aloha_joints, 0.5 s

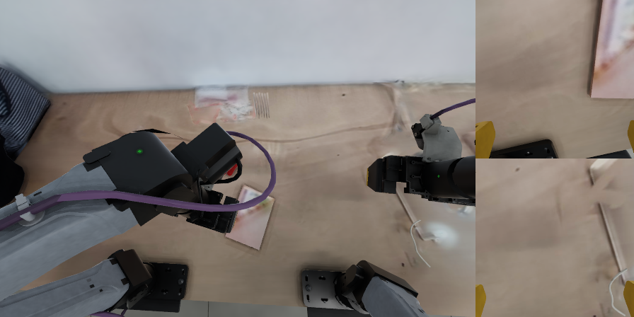R joints -24 63 56 -67 -5 -18, 204 -306 152, 29 -3 -96, -10 -99 0, 92. L joints -45 70 54 -69 -1 -30, 144 88 113, 6 -5 -100, -26 -97 4, 91. Camera 53 2 555, 43 4 -90, 4 -100 -2
[-0.782, 1.225, 0.942, -1.205, -0.010, -0.524, 0.98, -0.420, 1.101, 0.982, -1.167, -0.091, -0.310, 0.99]

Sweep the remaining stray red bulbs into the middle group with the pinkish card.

[-0.470, 1.131, 0.993, -1.355, -0.006, -0.160, 1.00, -0.420, 1.101, 0.982, -1.167, -0.091, -0.310, 1.00]
